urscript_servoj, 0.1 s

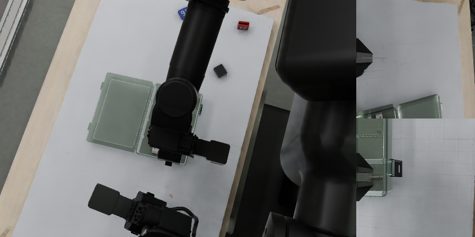R joints -49 -9 103 -82 47 -5 67, 235 66 36, 1 0 -100, -5 100 0, 13. L joints -3 69 -44 -130 96 28 58, 276 229 150, 37 -3 -93, -9 -100 0, 1. Camera 176 216 1103, 7 -22 -97, -96 -29 0
servoj([-0.8594, -0.1637, 1.8053, -1.4287, 0.8186, -0.0818, 1.1732]) # right
rq_move(224) # right
servoj([-0.0521, 1.1988, -0.7715, -2.2717, 1.6785, 0.4851, 1.0046]) # left
rq_move(254) # left

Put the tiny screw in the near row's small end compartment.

servoj([-0.8594, -0.1662, 1.8052, -1.4312, 0.8189, -0.0793, 1.1719]) # right
rq_move(205) # right
rq_move(255) # left
